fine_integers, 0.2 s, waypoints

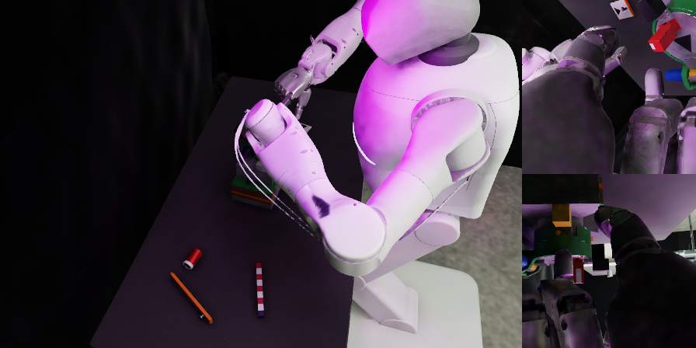R 380 -99 182, 18 46 -87, -74 -52 -43, 37, tips -51 -70 201, -48 -116 200, -28 -77 98, -6 -78 91, 12 -85 82. L 393 46 253, -33 -46 -82, 94 -25 -23, 38, tips -50 73 197, -48 120 197, -26 79 99, -6 81 93, 13 87 83. Camera 227 890 994, 16 -67 -72, -97 -22 0
37969,-9923,18218,-23685,11381,506,3705,-5141,-7022,20129,-4828,-11563,20014,-2796,-7712,9802,-640,-7763,9149,1235,-8467,8167,39251,4582,25261,22067,18181,-8567,3771,-4976,7337,19729,-4806,11999,19722,-2631,7931,9909,-606,8147,9347,1280,8659,8312

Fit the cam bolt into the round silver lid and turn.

37968,-9911,18233,-23675,11383,517,4036,-5123,-7060,20121,-4811,-11516,20004,-2796,-7712,9801,-641,-7764,9148,1235,-8468,8167,39400,4440,25052,22234,18142,-8169,3973,-4960,7381,19719,-4778,11923,19704,-2631,7932,9908,-607,8148,9347,1280,8659,8312
